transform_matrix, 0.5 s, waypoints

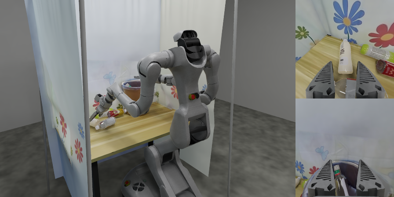R 542 -123 342, 97 25 -8, 25 -97 0, 109. L 476 340 78, 58 27 -77, 41 -91 0, 99. Base. Camera -1075 865 820, 78 -52 -34, -55 -83 0
right matrix: 0.074 0.248 0.966 0.542 0.024 -0.969 0.247 -0.123 0.997 0.005 -0.078 0.342; gripper: 0.109
left matrix: 0.699 0.414 0.583 0.476 0.315 -0.910 0.269 0.340 0.642 -0.004 -0.767 0.078; gripper: 0.099
base: 0.000 0.000 0.000

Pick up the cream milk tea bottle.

right matrix: 0.072 0.248 0.966 0.478 0.023 -0.969 0.247 -0.139 0.997 0.005 -0.076 0.375; gripper: 0.110
left matrix: 0.699 0.416 0.582 0.508 0.315 -0.909 0.271 0.357 0.642 -0.006 -0.767 0.034; gripper: 0.097
